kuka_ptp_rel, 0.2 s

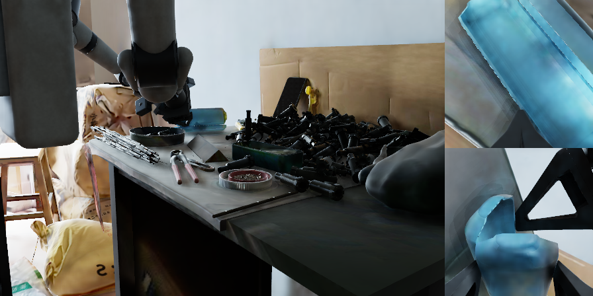R joints -5 -10 -62 -77 -99 12 -37, 432 291 53, 61 54 -58, 25 57 79, 51. L joints -24 50 -29 -54 32 -10 -71, 468 336 17, 27 -76 -59, -85 -48 22, 0. Camera -178 -750 210, 57 80 -20, 82 -58 0

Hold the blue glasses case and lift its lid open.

R: PTP_REL {A1 0.07, A2 0.33, A3 -0.07, A4 -0.12, A5 0.05, A6 0.09, A7 0.20}
R: GRIP(44.5)
L: PTP_REL {A1 -0.21, A2 -1.30, A3 1.81, A4 2.04, A5 -1.58, A6 -0.35, A7 -1.41}
